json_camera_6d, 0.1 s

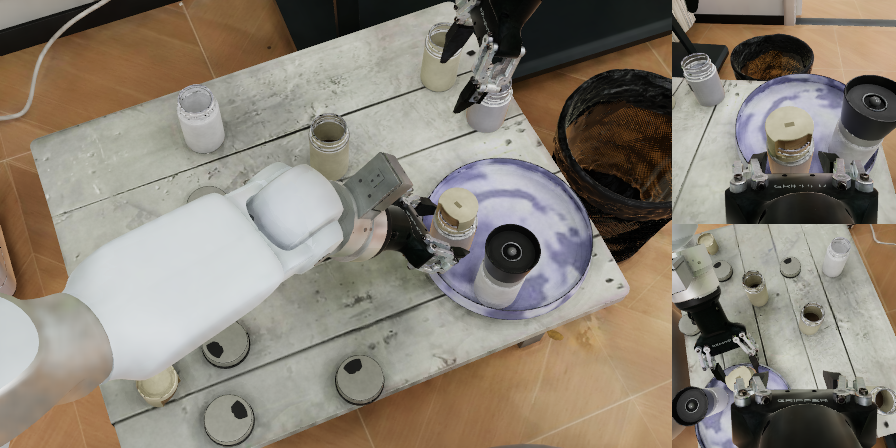R 126 -155 905, -34 47 81, -14 -88 45, 66. L 140 9 1002, 62 4 79, 46 79 -40, 62. Camera 1265, 0 -46 -89
{"right": {"position": [0.126, -0.155, 0.905], "rotation": [-0.931, -0.038, -0.362, -0.141, -0.879, 0.455], "gripper": 0.066}, "left": {"position": [0.140, 0.009, 1.002], "rotation": [0.638, -0.607, -0.473, 0.460, 0.794, -0.398], "gripper": 0.062}}

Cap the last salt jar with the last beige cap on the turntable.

{"right": {"position": [0.122, -0.152, 0.906], "rotation": [-0.928, -0.013, -0.372, -0.163, -0.885, 0.437], "gripper": 0.067}, "left": {"position": [0.121, 0.003, 0.978], "rotation": [0.636, -0.604, -0.480, 0.461, 0.796, -0.391], "gripper": 0.069}}
